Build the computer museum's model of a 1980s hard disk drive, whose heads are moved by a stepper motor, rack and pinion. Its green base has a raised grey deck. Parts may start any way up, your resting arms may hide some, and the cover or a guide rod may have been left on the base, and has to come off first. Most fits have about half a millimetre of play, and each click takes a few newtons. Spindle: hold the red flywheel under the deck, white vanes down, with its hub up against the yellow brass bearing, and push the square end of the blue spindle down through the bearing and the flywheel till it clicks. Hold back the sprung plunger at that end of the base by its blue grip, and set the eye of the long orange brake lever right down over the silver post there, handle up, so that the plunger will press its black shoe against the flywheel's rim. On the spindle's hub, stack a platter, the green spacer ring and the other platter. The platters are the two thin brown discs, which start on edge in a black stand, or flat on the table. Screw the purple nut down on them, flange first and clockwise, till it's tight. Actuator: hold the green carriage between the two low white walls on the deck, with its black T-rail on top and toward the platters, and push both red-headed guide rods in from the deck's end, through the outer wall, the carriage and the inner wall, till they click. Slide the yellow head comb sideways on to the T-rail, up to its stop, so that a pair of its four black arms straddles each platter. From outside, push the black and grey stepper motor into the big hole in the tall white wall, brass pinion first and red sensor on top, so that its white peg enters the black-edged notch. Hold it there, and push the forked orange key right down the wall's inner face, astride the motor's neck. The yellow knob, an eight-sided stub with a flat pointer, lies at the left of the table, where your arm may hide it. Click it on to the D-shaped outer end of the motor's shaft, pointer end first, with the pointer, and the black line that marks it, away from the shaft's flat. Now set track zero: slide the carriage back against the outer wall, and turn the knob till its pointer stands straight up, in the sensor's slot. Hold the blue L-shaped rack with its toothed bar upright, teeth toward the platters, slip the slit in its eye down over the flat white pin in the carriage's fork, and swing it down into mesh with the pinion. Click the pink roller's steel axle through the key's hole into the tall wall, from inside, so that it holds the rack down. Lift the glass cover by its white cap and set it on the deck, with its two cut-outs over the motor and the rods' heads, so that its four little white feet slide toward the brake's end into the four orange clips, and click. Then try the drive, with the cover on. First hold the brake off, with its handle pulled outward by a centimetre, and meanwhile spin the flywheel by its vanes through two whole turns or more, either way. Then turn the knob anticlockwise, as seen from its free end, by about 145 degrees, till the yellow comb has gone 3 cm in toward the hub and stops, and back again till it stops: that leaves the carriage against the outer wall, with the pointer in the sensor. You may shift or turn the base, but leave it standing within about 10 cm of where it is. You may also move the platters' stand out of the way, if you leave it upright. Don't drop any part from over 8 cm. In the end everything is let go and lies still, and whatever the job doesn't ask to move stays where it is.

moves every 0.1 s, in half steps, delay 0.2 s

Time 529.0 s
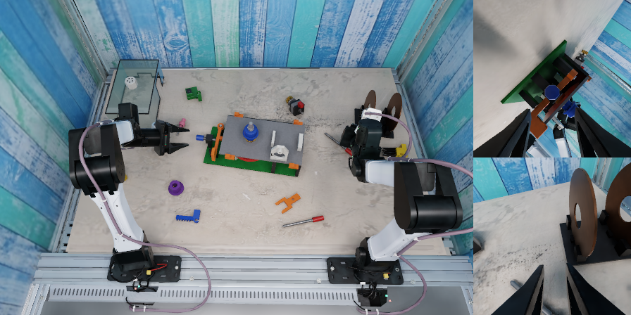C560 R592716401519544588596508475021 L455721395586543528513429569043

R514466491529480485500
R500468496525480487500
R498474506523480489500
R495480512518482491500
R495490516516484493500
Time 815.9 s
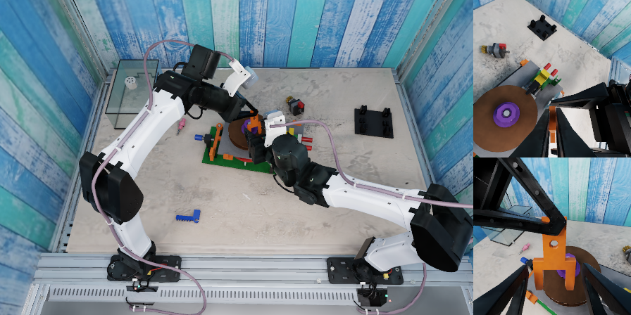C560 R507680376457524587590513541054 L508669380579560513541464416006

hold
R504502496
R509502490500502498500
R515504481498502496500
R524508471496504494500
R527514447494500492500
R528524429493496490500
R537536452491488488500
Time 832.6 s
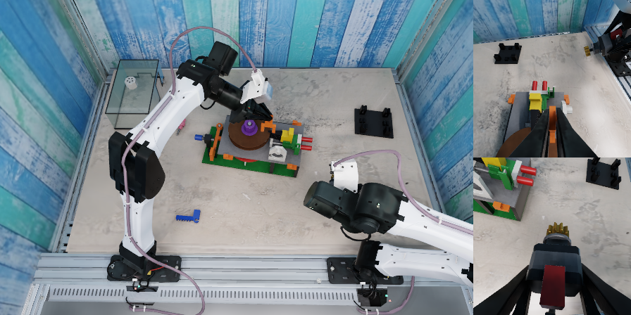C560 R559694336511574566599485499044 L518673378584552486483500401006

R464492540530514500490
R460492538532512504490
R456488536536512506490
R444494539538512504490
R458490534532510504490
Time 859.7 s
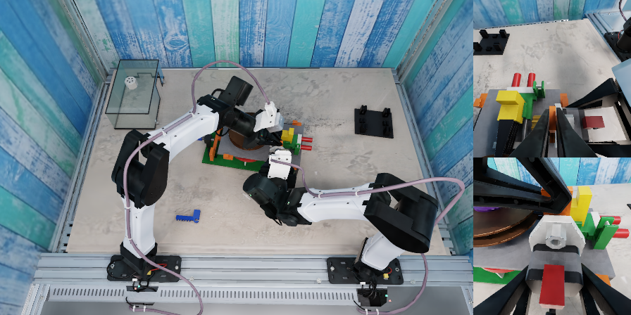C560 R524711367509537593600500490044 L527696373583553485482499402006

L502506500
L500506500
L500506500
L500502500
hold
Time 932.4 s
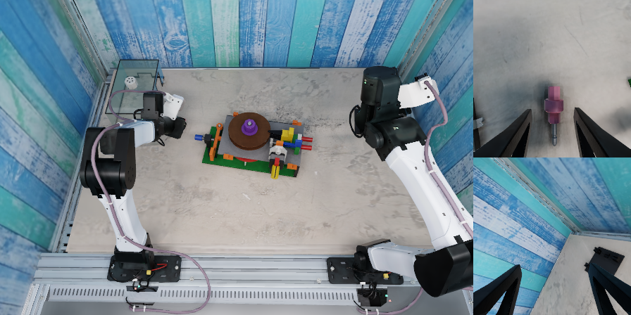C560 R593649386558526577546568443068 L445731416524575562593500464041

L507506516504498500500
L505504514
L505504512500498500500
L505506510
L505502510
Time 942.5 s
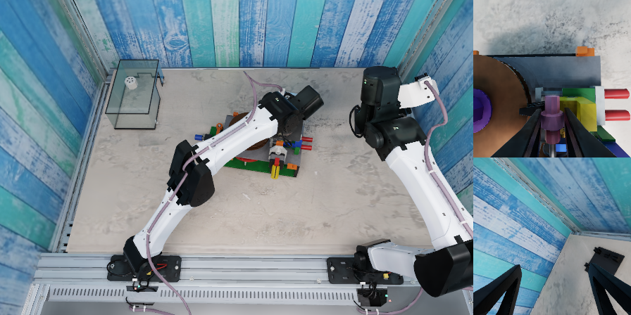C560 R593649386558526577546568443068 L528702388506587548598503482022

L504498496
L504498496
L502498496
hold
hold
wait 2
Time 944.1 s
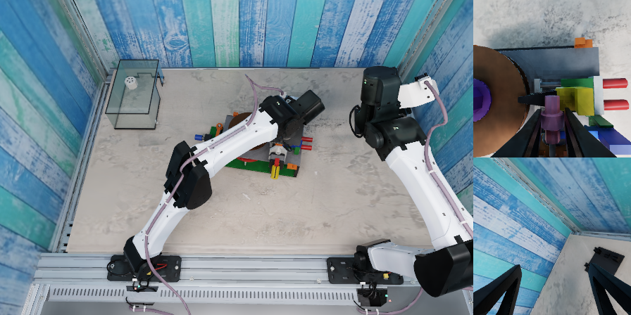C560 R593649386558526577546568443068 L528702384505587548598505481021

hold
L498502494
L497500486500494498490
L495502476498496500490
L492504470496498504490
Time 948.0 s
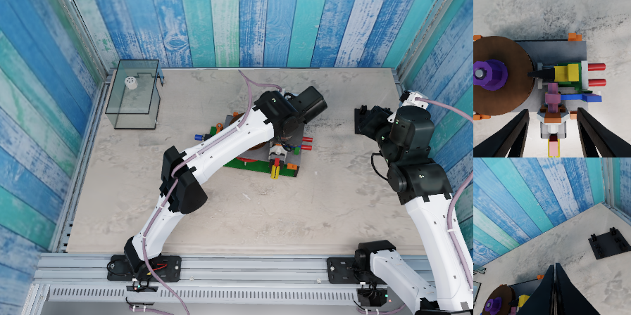C560 R579659374503534594588544481000 L525691378507589546598501482047

R463512476505466488500 L463482590515500483500
R461516472505464488500 L459478600517500481500
R467510476505470490500 L469474599517498481500
R467506478507468490500 L465476602519498481500
R465510474507466488500 L461480598521500483500
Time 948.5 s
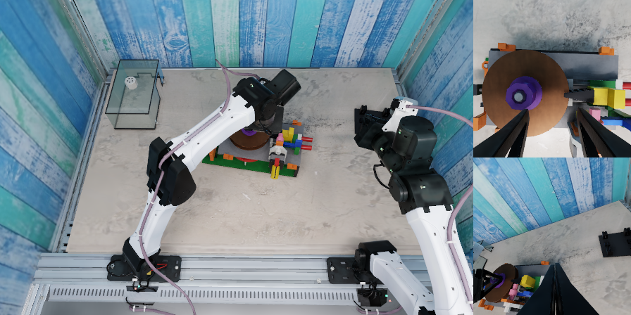C560 R574661370488534593593538498000 L513692389507590544599498487047

R463514470509464488500 L451478602521500481500
R465508474509468490500 L459474592523498483500
R463508474509468490500 L455468594525498483500
R461508472510466491500 L451468594527500483500
R462512468511464489500 L441470599527500483500
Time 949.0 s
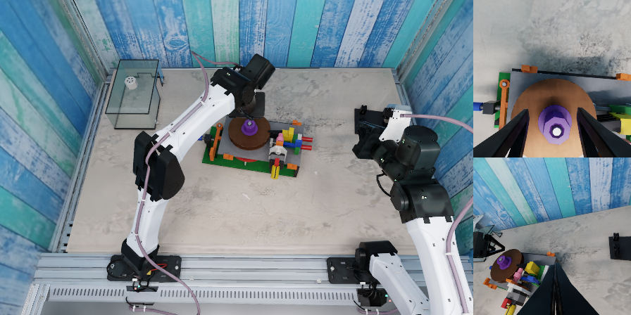C560 R570663365476532592594532514000 L503692400510588546599493491047

R467506474510470491500 L447470591527498485500
R465508474512468491500 L445466589529500487508
R463516474512466491500 L445464587529502487508
R461520470515464489500 L433462591531500488505
R467508476516470491500 L440464585529498487500
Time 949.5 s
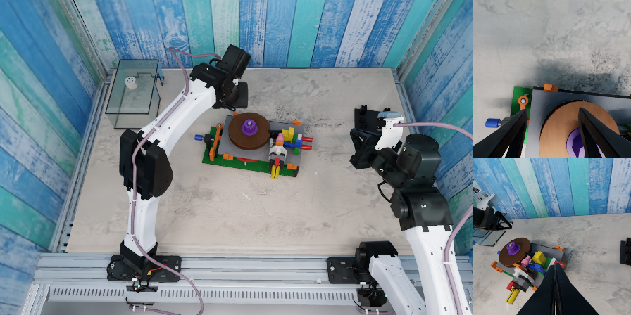C560 R565665361464531588592526529000 L492691409513585551599489493053

R465512478520468491500 L436466583531500490500
R465522482522466491500 L436468583533502490500
R463534480522464491500 L423470588534500492500
R469520484520470493500 L434468583534500492500
R467516482524468493500 L434470583536500494500
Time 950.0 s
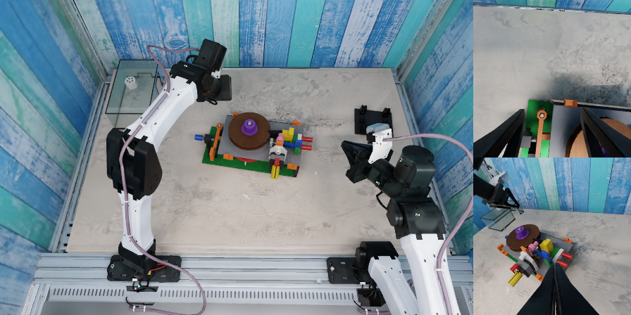C560 R561673357452530583588519544000 L480690416516582555599485494055

R467520480528468491500 L434476583536502494500
R465534476528466491500 L421478588538500496500
R471522478524470493500 L432474583536500496500
R475510483524472495500 L428472578538500498500
R477504483526474495500 L424472576540500498500
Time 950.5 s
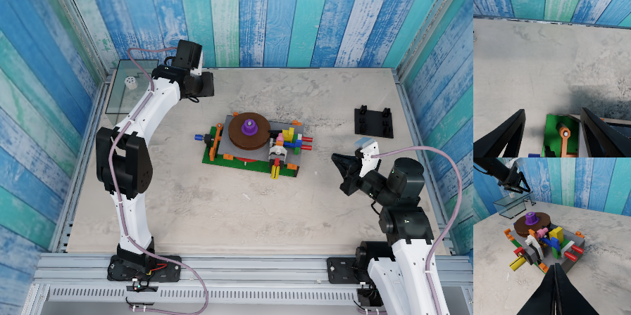C560 R556683354441527577581512558000 L467693424516578561598483495055

R475514481524474495500 L410476577542500500500
R479510481520478497500 L420470572538498500500
R483496487516484497500 L418464568542500502500
R488486491514488499500 L417462566544500502500
R490488493512490499500 L403472561544500504500
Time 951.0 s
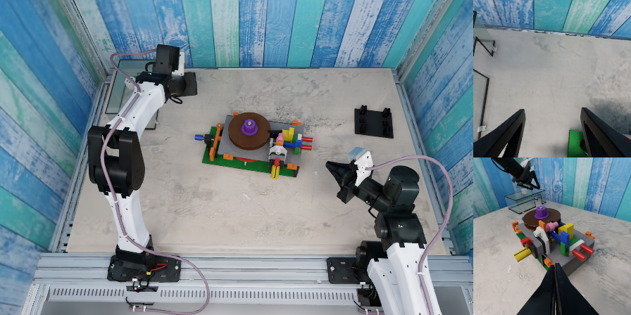C560 R554687351434522572575505566000 L455697430515573567598483496055

R490488491510490501500 L413466560540498504500
R490490493510492501500 L411460556542500506500
R492492494506494500500 L409456551544500508500
R496498496 L396464545544500510500
L408462541542498510500
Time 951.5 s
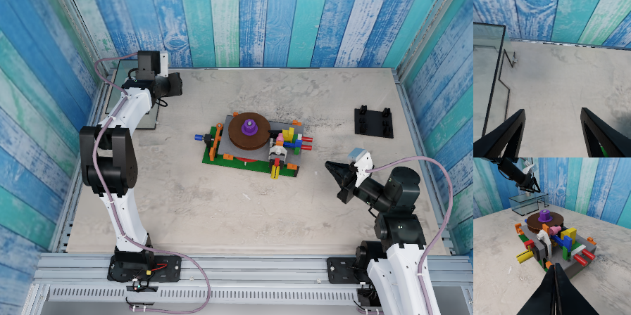C560 R553686351432519571573501569000 L442699434514566573599484497055

L406456539543498512500
L406450535545500514500
L392452531545500516500
L402450529543498514500
L403450525543498516500
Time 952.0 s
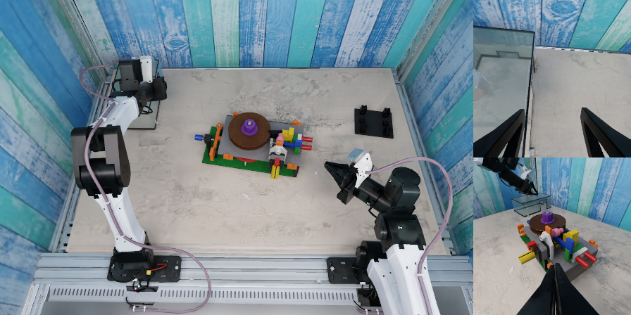C560 R552685350431518570571500570000 L427703435510560579599487497055

L411450521543500518500
L411452517541500520500
L413450518541498520500
L425448518539500518500
L441454525535500516500
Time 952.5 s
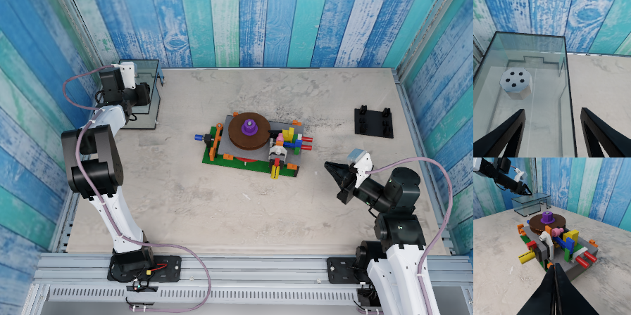C560 R552685350431518570571500570000 L413705434506554584600491499055

L450460530531500516500
L456468532529500516500
L456480532525500513500
L454490532523498513500
L452500532521498511500
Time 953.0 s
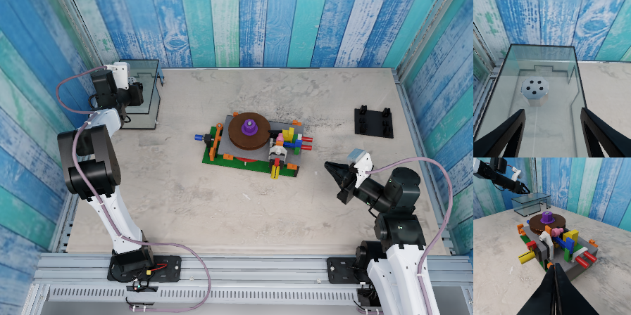C560 R552685350431518570571500570000 L409703435504547588600494498055

L452508532519498511500
L454510530517498511500
L457504526517498511500
L459496524517498511500
L459492524517498511500
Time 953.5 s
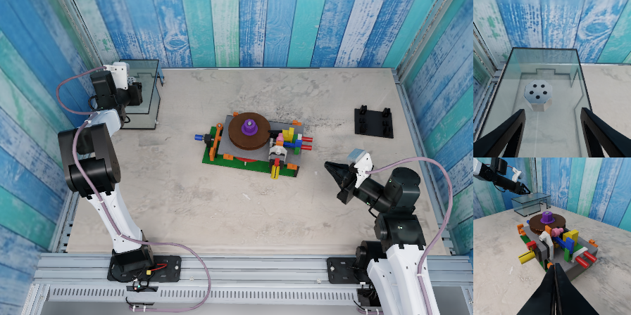C560 R552685350431518570571500570000 L408704437504545589600495498055

L459494524518498509500
L459494522518498509500
L465492520516498509500
L479478519516498509500
L493468518516500507500
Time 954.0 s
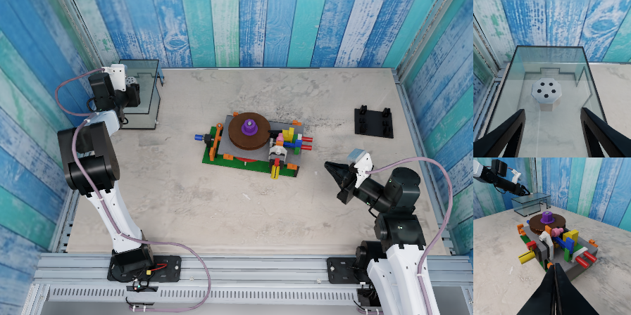C560 R552685350431518570571500570000 L404706437503545589600497499055

L499466516516500505500
L499474512512500503500
L502484508506500500500
L502492504
hold
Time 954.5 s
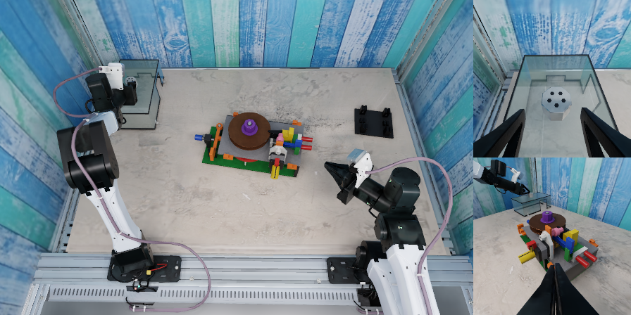C560 R552686350431518570571501570000 L402704439501539592600500499055

L502504500
L504506498
L502506498
L502506498
L500506498
L502506498
L500506498
L500506498
L500506498
L500506498
L502506498
L502506498
L505518510
L507528520498502496500
L507532526498502494500
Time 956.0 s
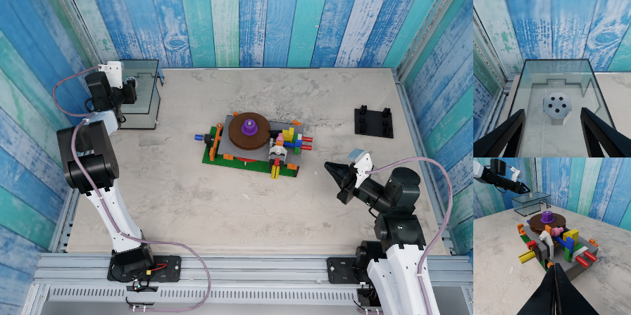C560 R552686350431518570571501570000 L402702440501538593600500499055

L507520520
L509506518
L509498518
L509498520506502500500
L509502518
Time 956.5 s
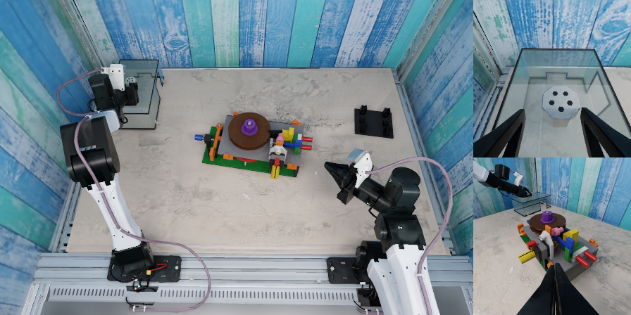C560 R552686350431518570571501570000 L402709443502541591600498499055

L509500516506502502500
L509498516506502502500
L509494518506502502500
L509496514506502502500
L507494510
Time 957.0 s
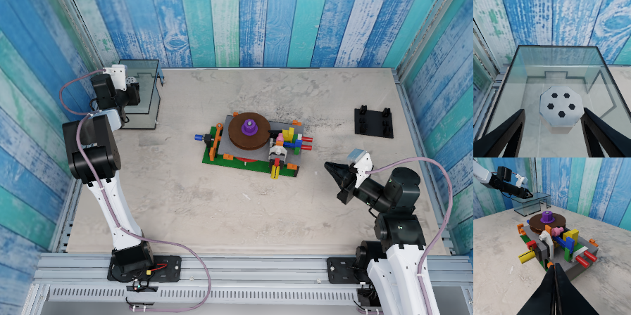C560 R552686350431518570571501570000 L402712445502542591600497499055

L508496506
L508494506
L508494506
L508494506
L508496506
L504494504
L500496502
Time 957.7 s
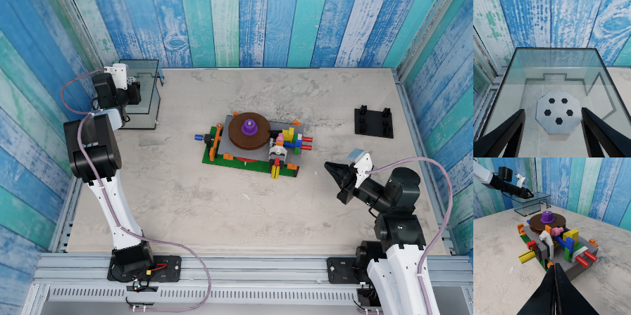C560 R552686350431518570571501570000 L403712446503541591600497498055

L498496500
L498496500
hold
hold
hold
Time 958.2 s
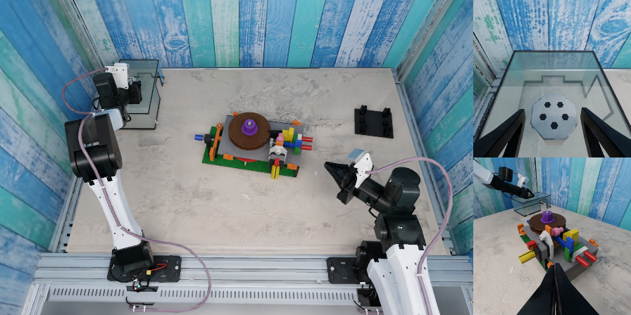C560 R552686350431518570571501570000 L403712447503539592600498498055

L498500498500498500477
L498502498500498500477
L498500498500498500487
L496502498
L496502498
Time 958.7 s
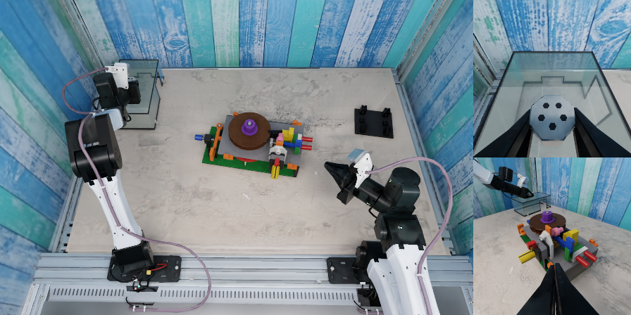C560 R552686350431518570571501570000 L403711447503539592600498497037

hold
L498502498500500500464
hold
hold
hold
hold
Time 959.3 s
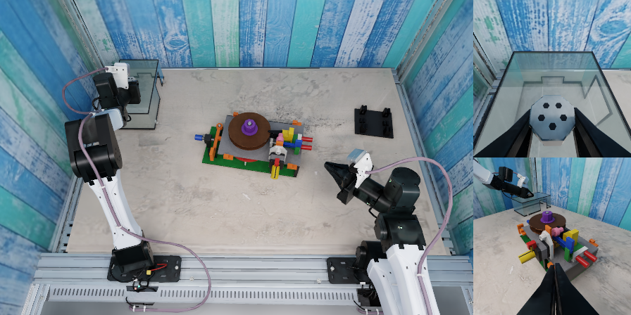C560 R552686350431518570571501570000 L403711447503539592600498497037

L498496494494500498490
L500492492490500497490
L501466490488500497490
L503442490486500497490
L500404494494498498490
L498366498502498500490
L498370500508500500490
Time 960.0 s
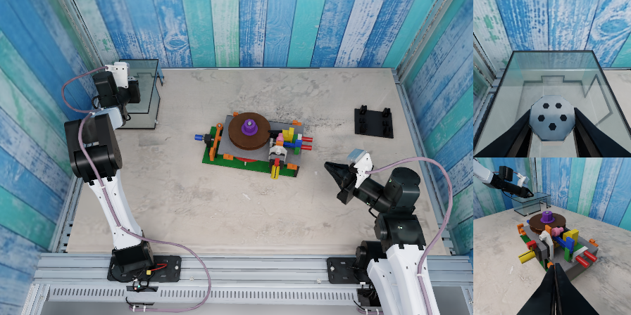C560 R552686350431518570571501570000 L403711447503542591600498498037

L500378504512500501490
L500382506518500503490
L500384506520500503490
L498384506520500503490
L498384506520500503490
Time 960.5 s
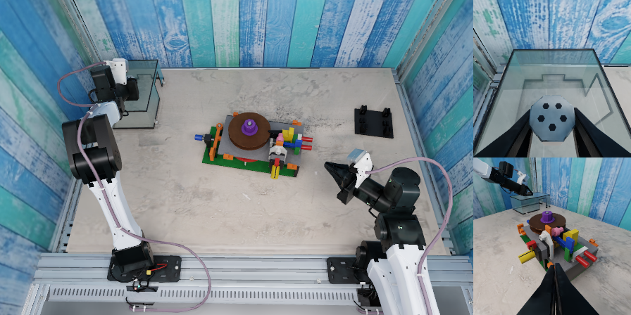C560 R552686350431518570571501570000 L403709446503548588600496498037

L500388508520500503490
L499396512524500505490
L497414512522500505490
L497446510516500503490
L498478508510500503490
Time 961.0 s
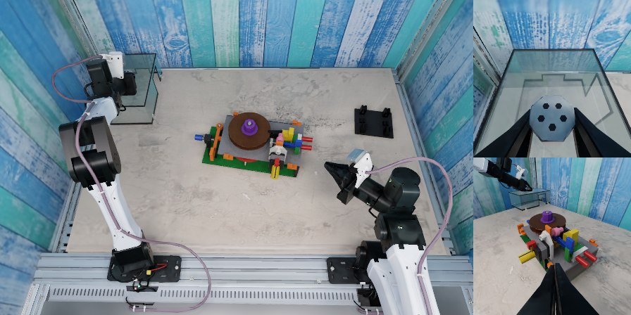C560 R552686350431518570571501570000 L403700446503545589600496498037

L500500508
L500508506
L500508504
L500510504
L500514502
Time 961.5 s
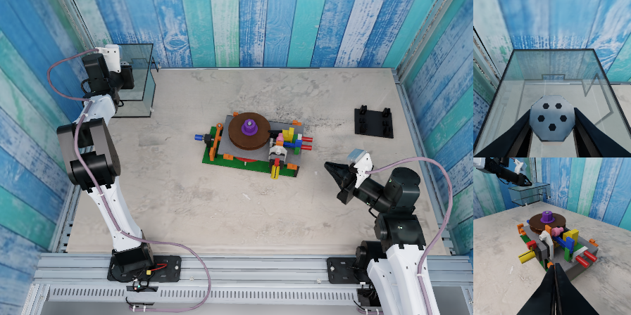C560 R552686350431518570571501570000 L403693447502540592600498498037

L500518500
L500520498
L500522498
L500522498
L500522498
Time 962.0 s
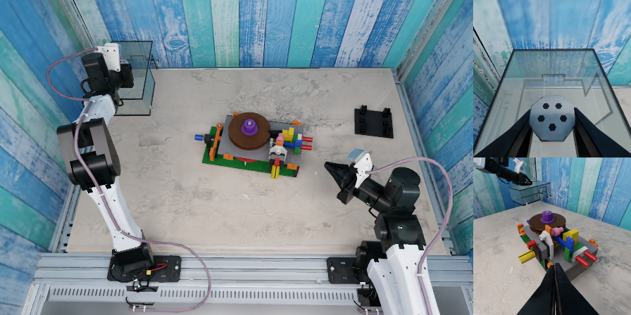C560 R552686350431518570571501570000 L403692447502538592600498498037

L500522498
L500520498
L500518498
L500514500
L500512500
L500510500
L500510500
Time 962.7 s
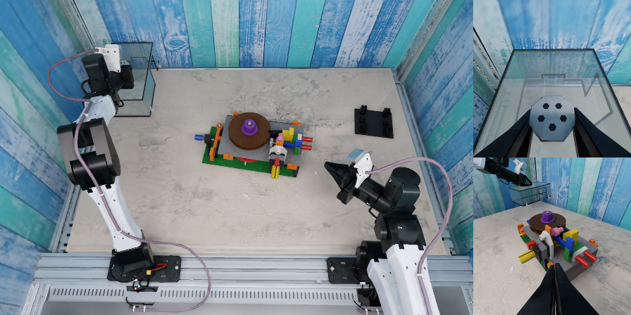C560 R552686350431519570571501570000 L403693447502539592600498498037

L500506500
hold
hold
hold
hold
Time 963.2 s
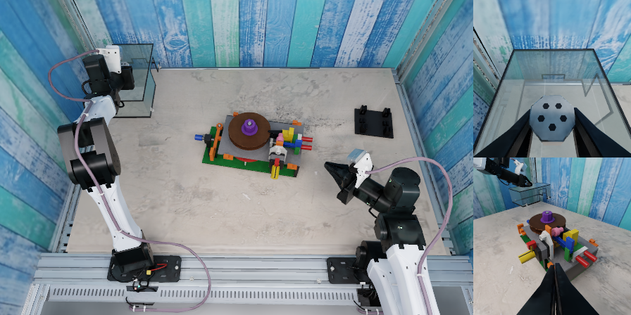C560 R552686350431519570571501570000 L403694447502540592600498498037

L526494503496510502490
L552486505494520504490
L580478504492530506490
L602466505492538506490
L614454504494542506490
L586458500496534504490
L583460492494534504490
L583460486492536504490
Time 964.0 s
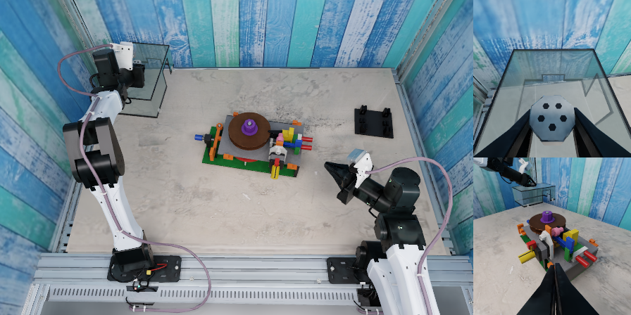C560 R552686350431519570571501570000 L416693448514543589599500485037

L595454483492540506490
L583454486496534504490
L591456481496538504490
L593458475494540502490
L600454471492542504490
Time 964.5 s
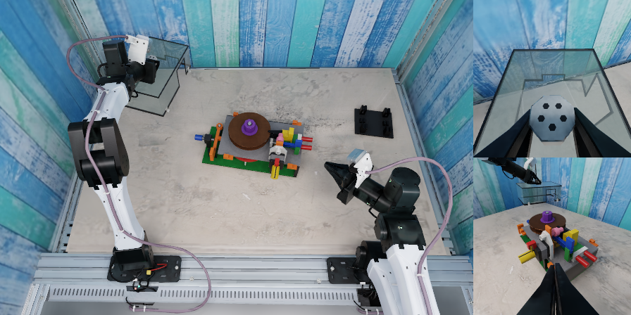C560 R552686350431519570571501570000 L429689448526547584595503469037

L581458474496536502490
L586460470496538500490
L590470463492540500490
L596464457490542501490
L582466462492536500490
